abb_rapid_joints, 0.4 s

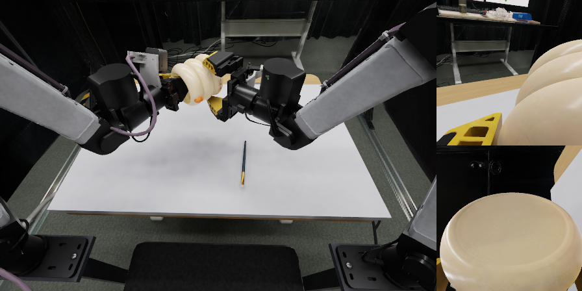R joints 41 112 46 64 -12 89, 362 11 172, 60 80 -2, -1 -2 -100, 94. L joints -36 105 35 66 -6 -10, 391 90 161, 87 -49 -6, -48 -86 16, 16. Camera -58 -26 463, 61 3 -79, 3 -100 -1
T_ROB_R: MoveAbsJ [40.9,112.0,46.1,64.4,-11.7,89.1], vmax, fine, tool0;
T_ROB_R: g_MoveTo 94.0;
T_ROB_L: MoveAbsJ [-36.1,105.2,35.3,66.0,-6.1,-10.3], vmax, fine, tool0;
T_ROB_L: g_MoveTo 16.2;

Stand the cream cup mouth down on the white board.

T_ROB_R: MoveAbsJ [40.9,112.0,46.4,63.7,-11.8,88.6], vmax, fine, tool0;
T_ROB_R: g_MoveTo 53.8;
T_ROB_L: MoveAbsJ [-36.1,105.2,35.3,66.1,-6.1,-10.4], vmax, fine, tool0;
T_ROB_L: g_MoveTo 0.0;
